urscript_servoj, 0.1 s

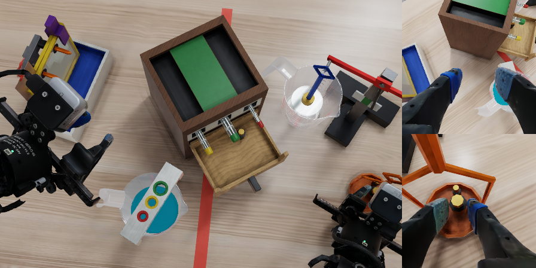R joints -6 12 -3 65 26 -19 1, 305 -272 26, 76 -35 -55, -41 -91 1, 19. L joints 2 -37 -5 120 -49 -21 67, 296 142 230, 58 -46 -67, -61 -79 1, 35. Camera 132 -12 818, 28 4 -96, 13 -99 0
servoj([-0.1011, 0.2067, -0.0610, 1.1380, 0.4493, -0.3393, 0.0185]) # right
rq_move(204) # right
servoj([0.0366, -0.6476, -0.0805, 2.0859, -0.8562, -0.3721, 1.1669]) # left
rq_move(159) # left

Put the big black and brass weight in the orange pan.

servoj([-0.1016, 0.2056, -0.0597, 1.1384, 0.4548, -0.3303, 0.0147]) # right
rq_move(255) # right
rq_move(158) # left
